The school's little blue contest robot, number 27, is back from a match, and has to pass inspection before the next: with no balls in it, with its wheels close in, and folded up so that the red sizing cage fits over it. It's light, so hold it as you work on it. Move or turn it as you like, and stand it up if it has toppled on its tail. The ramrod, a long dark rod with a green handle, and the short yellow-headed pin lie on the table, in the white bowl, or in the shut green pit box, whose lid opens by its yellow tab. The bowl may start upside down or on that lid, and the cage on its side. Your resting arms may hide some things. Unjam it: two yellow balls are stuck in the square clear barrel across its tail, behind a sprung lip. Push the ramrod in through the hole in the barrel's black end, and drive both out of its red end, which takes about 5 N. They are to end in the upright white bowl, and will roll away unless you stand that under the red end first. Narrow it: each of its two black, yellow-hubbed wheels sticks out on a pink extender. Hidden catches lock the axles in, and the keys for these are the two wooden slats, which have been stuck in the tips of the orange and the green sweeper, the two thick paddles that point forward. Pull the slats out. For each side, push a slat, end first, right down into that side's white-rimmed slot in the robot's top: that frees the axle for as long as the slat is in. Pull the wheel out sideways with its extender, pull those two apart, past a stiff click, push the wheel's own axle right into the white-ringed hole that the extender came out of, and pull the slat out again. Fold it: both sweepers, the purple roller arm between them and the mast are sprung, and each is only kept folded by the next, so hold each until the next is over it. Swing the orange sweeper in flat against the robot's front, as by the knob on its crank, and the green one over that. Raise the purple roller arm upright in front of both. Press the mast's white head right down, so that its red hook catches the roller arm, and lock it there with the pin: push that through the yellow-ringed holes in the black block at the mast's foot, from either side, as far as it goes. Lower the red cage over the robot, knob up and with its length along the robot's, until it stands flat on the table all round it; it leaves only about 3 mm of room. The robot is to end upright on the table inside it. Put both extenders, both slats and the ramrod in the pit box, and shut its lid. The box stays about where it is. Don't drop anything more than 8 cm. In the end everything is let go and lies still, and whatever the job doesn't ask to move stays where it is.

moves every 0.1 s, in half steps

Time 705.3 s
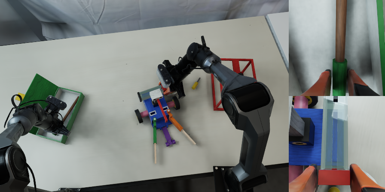C567 R508703342452586483466500594031 L402716306497600508589506456016

hold
hold
hold
hold
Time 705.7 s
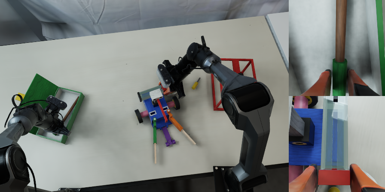C567 R508703342452586483466500594031 L402716306497600508590506456016

L500500500498500500514
L500500500498500500513
L500500500500500500509
hold
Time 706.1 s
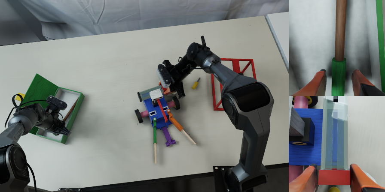C567 R508703342452586483466500594031 L402716306497600507590506456027

hold
hold
L500476500
L500452500
L500438500
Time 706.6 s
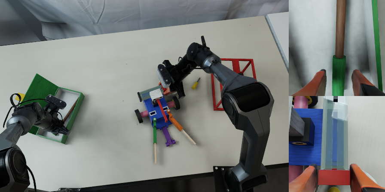C567 R508703342452586483466500594031 L402712306497600508590506456027

L498436500
L504454499500506502500
L510470497499512504500
L535472495502534514500
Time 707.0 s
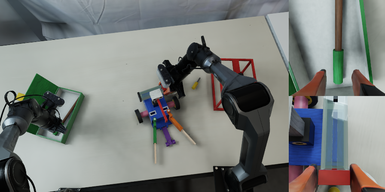C567 R508703342452586483466500594031 L404706306496600508587507452027

L556468491503552523500
L567468485504566527500
L567472479502568529500
L566478477502570529500
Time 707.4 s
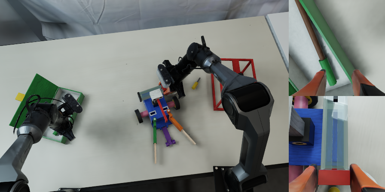C567 R508703342452586483466500594031 L415701305486598514562520424027

L565480479502570527500
L565484479500570526500
L565486479500572526500
L565490479500572526500
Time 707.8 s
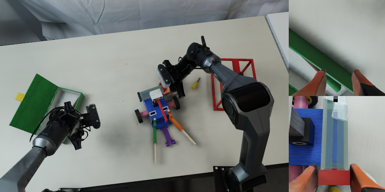C567 R508703342452586483466500594031 L427698302480595523524527407027

L564494476500572526500
L566496477500572526500
L568498477499572526500
L570500475499570526500
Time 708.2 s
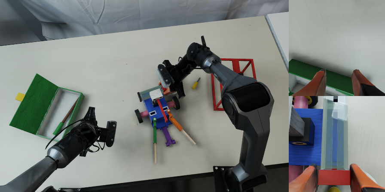C567 R508703342452586483466500594031 L440698299479592532479528406027

L572502475499570526500
L576506472498570528500
L579510470498572530500
L587512467498572530500
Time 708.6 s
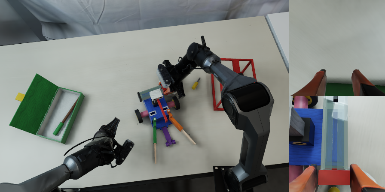C567 R508703342452586483466500594031 L454699294481590540440521423027

L593512468500570528500
L604512464500570526500
L611512458502570527500
L620512450505572525500
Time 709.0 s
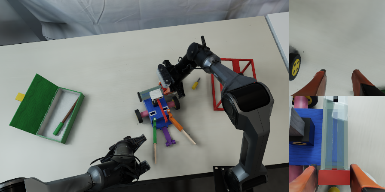C567 R508703342452586483466500594031 L472701287487587547412511454027

L627514440507572523500
L621512440509564519500
L611510438510556515500
L583506453509542511500
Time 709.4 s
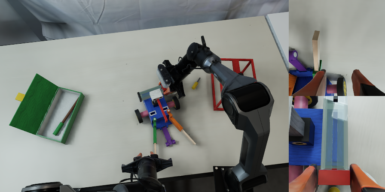C567 R508703342452586483466500594031 L493704276497585553401504489027

L561504464507530509500
L533500482505518507500
L513498496505508505500
L502496502
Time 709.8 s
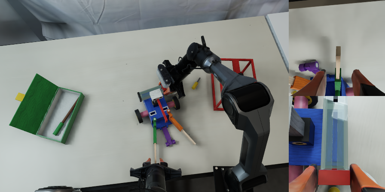C567 R508703342452586483466500594031 L499705272501584555400501499027

L497496504
L497496504
L499498504
hold
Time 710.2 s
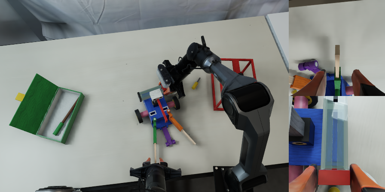C567 R508703342452586483466500594031 L499705273500583556400501500027

hold
hold
hold
L501508504
L501516510
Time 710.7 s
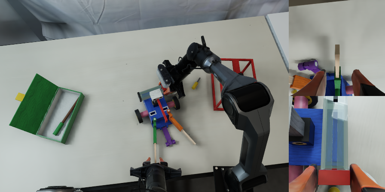C567 R508703342452586483466500594031 L499705273500583556400500500027

L502530518
L505544525
L502548527
L501546524
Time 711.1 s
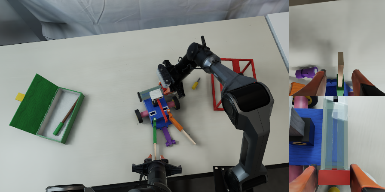C567 R508703342452586483466500594031 L500711276500582557400499501027

L500536518
L498528514498496498500
L495518507
L496512503
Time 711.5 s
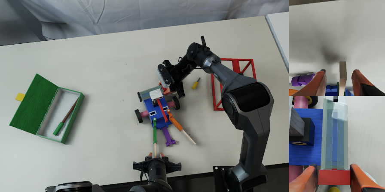C567 R508703342452586483466500594031 L500714278500582557400500500027

L496508501
L496508501
L496506501
L496506501
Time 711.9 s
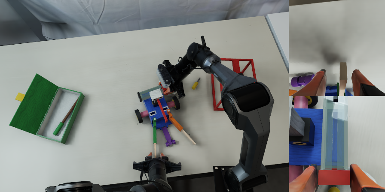C567 R508703342452586483466500594031 L500715278500582557400500500027

L496506501
L496504499
hold
hold
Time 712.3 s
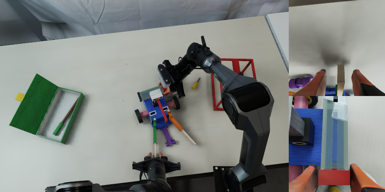C567 R508703342452586483466500594031 L500715279500583556400500499027

hold
hold
L500500500500500500473
L500500500500500500473
L500500500500500500488
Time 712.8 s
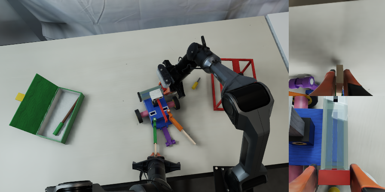C567 R508703342452586483466500594031 L500715279500583556400500499005

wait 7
L501498494496500499496
L504496488494498499496
L504496486492496499496
L505496480494498499496
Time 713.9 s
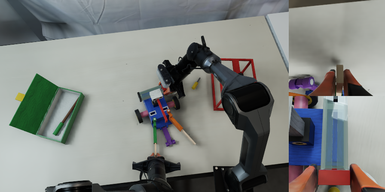C567 R508703342452586483466500594031 L500715278499583555400500499005

L505496476
L503498476
L506498473
L504498472
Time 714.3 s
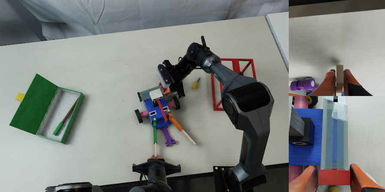C567 R508703342452586483466500594031 L500715276499584555400499499005

L504498472
L504498472
L503498476
L501498476
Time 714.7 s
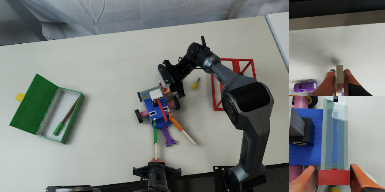C567 R508703342452586483466500594031 L500715273499584555400499500005

L501498476
L501498474
L501498474
L500498472
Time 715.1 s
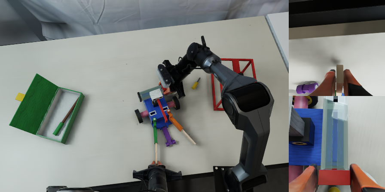C567 R508703342452586483466500594031 L500715271499584555400500500005

L500498472
L500498472
L499496480
L498496488
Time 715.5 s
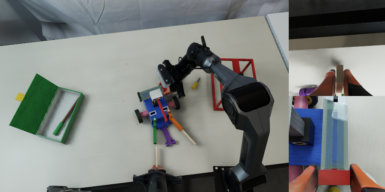C567 R508703342452586483466500594031 L500716267500584554400500500005

L497494492
L499494494
L499496496
L499496496
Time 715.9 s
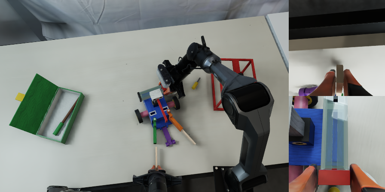C567 R508703342452586483466500594031 L500716267499584554400500499005

L501496496
L503496496
L502496498
hold
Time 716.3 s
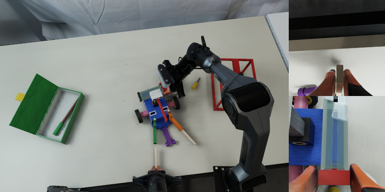C567 R508703342452586483466500594031 L500716266499584554400500498005

hold
hold
L491492505493494489496
L481488508489486480496
L466484514479476465496
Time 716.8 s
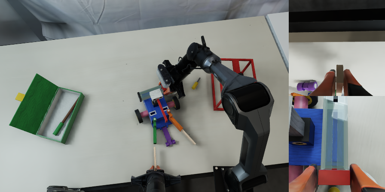C567 R508703342452586483466500594031 L499713267503586551400507494005

L455484520472468454496
L453482520469462445496
L457482518469460443496
L461480519472460442496
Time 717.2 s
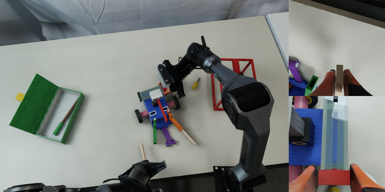C567 R508703342452586483466500594031 L490709271518590540410532469005

L465478520474460440496
L471476520474458440496
L473474519476458438496
L479472521478458439496
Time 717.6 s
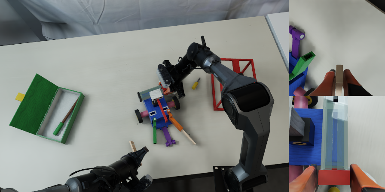C567 R508703342452586483466500594031 L484704275538585536436552443005

L481470522478458439496
L486464526480460439496
L488458529482462437496
L494452531481462435496
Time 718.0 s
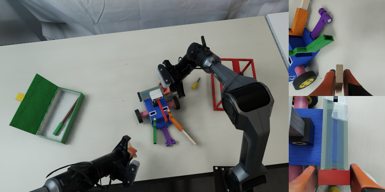C567 R508703342452586483466500594031 L480699280555573540474561425005

L497448534481464435496
L505442539479468435496
L510438546479470435496
L521434557473472434496
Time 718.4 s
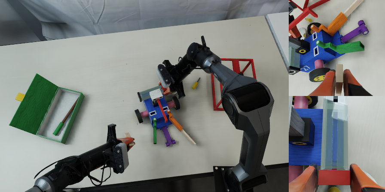C567 R508703342452586483466500594031 L480689289569555547513555417005

L527434566469478433496
L545442589460486436496
L557450601456494438496
L569476600453504447496
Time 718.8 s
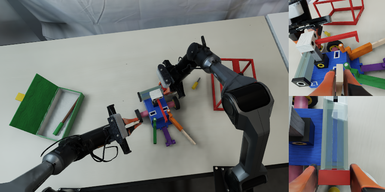C567 R508703342452586483466500594031 L487681305580540545537527411005

L575498591454512455496
L564514565462514469496
L551520543471514478496
L528514518482510487496
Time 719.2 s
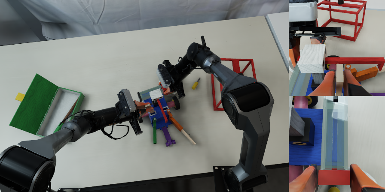C567 R508703342452586483466500594031 L497684317587536534536502407005

L514504504491506493496
L504498497497504494496
L503498496499504494496
L503498496499504496496
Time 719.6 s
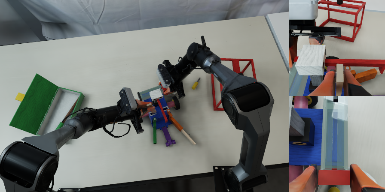C567 R508703342452586483466500594031 L498685317588535532535499406005

L503498496
hold
hold
hold
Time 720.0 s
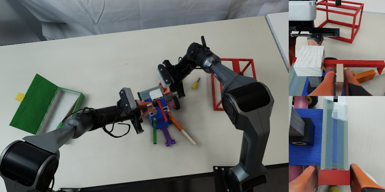C567 R508703342452586483466500594031 L498684316589534531534498406005

hold
hold
L498506502
L496510501
L494514503
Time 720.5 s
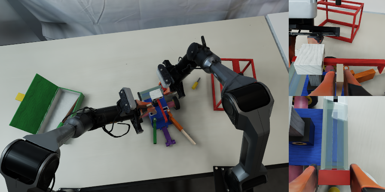C567 R508703342452586483466500594031 L498685317589534531534497406005

L494514501
L494508501
L496506499
L498504498
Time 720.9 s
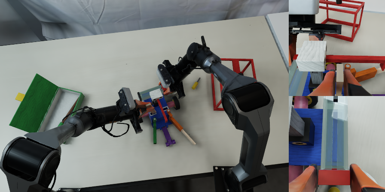C567 R508703342452586483466500594031 L497686317589534531533498406005

L498504498
L498504498
L498504498
L498504498
L498504498
hold
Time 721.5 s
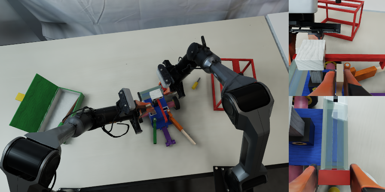C567 R508703342452586483466500594031 L497686317589534530533498406005

hold
L498502500500498500496
L498506500
L496506499
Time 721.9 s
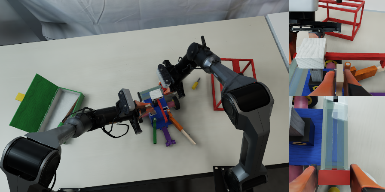C567 R508703342452586483466500594031 L497687317589534531534498406005

L494506499
L488508496
L486510496
L484510496
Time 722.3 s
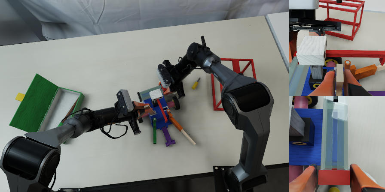C567 R508703342452586483466500594032 L496687316589533531534498406005

L484508496
L488510496499498508496
L492512499496498512496
L504516503493498523496
